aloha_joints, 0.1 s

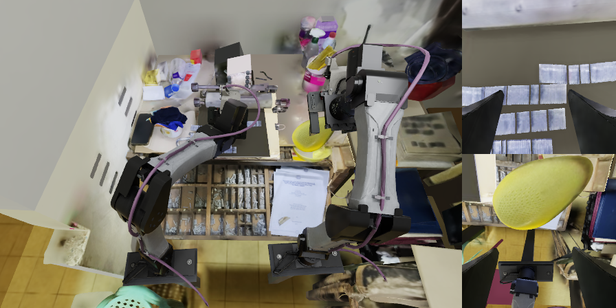R joints -10 86 111 -88 -5 -10, 273 -269 195, 47 0 -88, 2 -100 1, 87. L joints -37 101 74 -11 -27 -16, 421 0 33, 83 -5 -56, -10 -99 -5, 78. Camera -118 6 745, 51 -2 -86, -5 -100 -1
[-0.642, 1.768, 1.285, -0.192, -0.469, -0.281, 0.89, -0.178, 1.495, 1.945, -1.542, -0.085, -0.175, 1.00]

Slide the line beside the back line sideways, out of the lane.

[-0.664, 1.784, 1.364, -0.257, -0.479, -0.290, 0.89, -0.178, 1.495, 1.945, -1.542, -0.085, -0.175, 1.00]
